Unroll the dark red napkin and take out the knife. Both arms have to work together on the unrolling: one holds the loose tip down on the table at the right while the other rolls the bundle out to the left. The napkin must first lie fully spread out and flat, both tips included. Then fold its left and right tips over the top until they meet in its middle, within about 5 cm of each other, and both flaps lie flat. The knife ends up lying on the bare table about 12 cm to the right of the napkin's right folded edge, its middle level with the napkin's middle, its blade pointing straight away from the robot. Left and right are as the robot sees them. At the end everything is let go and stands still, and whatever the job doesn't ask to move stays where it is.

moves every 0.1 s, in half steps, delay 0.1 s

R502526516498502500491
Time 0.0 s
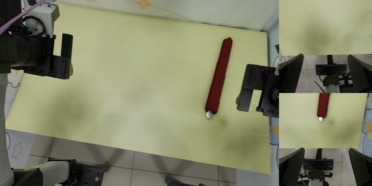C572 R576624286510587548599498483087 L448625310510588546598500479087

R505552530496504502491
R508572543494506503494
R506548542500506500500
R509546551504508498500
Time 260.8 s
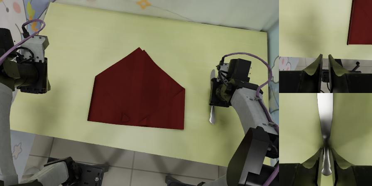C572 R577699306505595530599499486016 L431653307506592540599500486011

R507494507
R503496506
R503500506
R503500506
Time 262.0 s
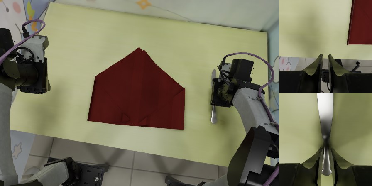C572 R578699306505595530599499486016 L431653307506592540599500486011

R500498502
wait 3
R500498500500500500525 L500500500500500500529
R500500500500500500525 L500500500500500500529
R500500500500500500522 L500500500500500500518
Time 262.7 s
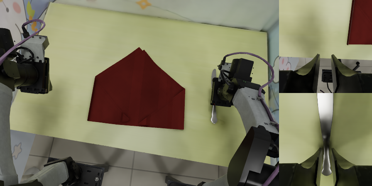C572 R578699306505595530599499486028 L431653307506592540599500486031

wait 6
R500490500
R500482500
R500460498
R501440494
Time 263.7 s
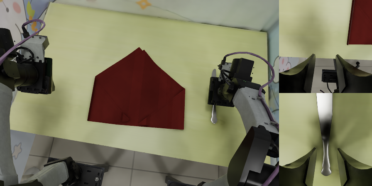C572 R578698307505595531599499486040 L431653307506591540599500486040

R506420479
R512404461502500500500
R512412459
R517410452
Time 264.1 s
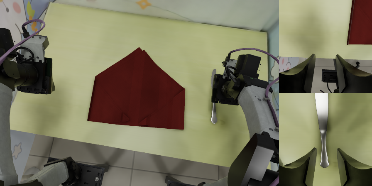C572 R580691306506595531599499486040 L431653307506591540599500486040

R519414446504498500500
R520416440
R522408435504498500500
R520408436504496500500
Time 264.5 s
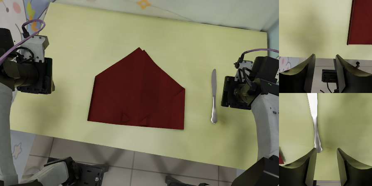C572 R585680300506594533599499484040 L431653307506591540599500486040

R518412438504494502500
R518412436504494502500
R514412436504494502500
R510418437504494500500
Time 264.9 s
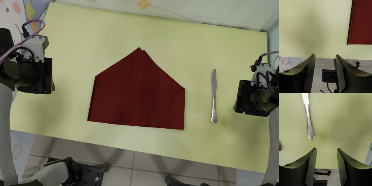C572 R590669293507593536599499484040 L431653307506591540599500486040

R501436450502494500500
R497444454502494502500
R496450460500494502500
R498450460
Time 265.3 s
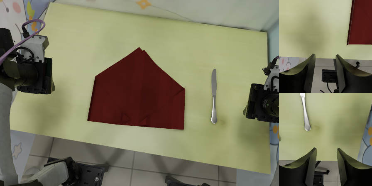C572 R593662287506593537599500484040 L431653307506591540599500486040

R496450464
R493454467
R491458469504496500500
R491460471
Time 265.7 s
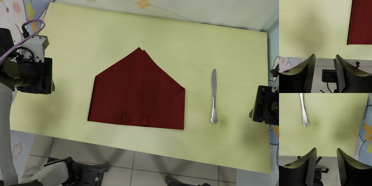C572 R595658284506593537599500485040 L431653307506591540599500486040

R491462473
R491460475
R492462477
R490466479
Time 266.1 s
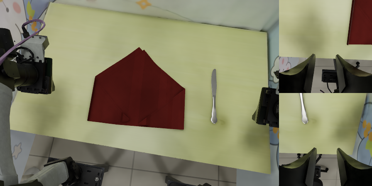C572 R596655282505593537599500485040 L431653307506591540599500486040

R488472481
R486474483
R486474485
R486474485
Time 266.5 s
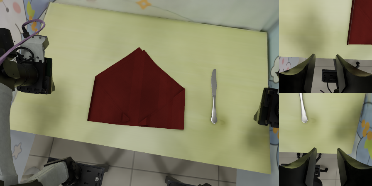C572 R596655282505593537599500486040 L431653307506591540599500486040

R486474485
R489478489
R493486493
R498498496
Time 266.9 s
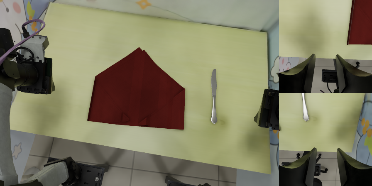C572 R595651280506592539599500486040 L431653307506591540599500486040

R500504500
R500504500
R500504502
R500504502
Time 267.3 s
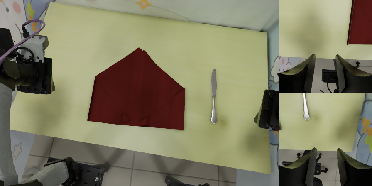C572 R594651280505592539599500486040 L431653307506591540599500486040

hold
R500504502
hold
hold
